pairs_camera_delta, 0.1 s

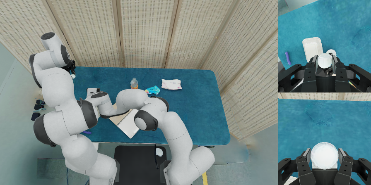R -330 9 1305, -2 -26 96, 100 -1 2, 56. L -451 -119 1078, 0 50 87, 36 -81 47, 29. Camera 1228, 1 -50 -87

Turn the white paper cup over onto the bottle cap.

R: position x=-2 y=-8 z=-14 rotation rx=-0.2 ry=+0.0 rz=+0.0 grip=-1 | L: position x=+0 y=+0 z=+0 rotation rx=-0.1 ry=+0.0 rz=+0.1 grip=-28
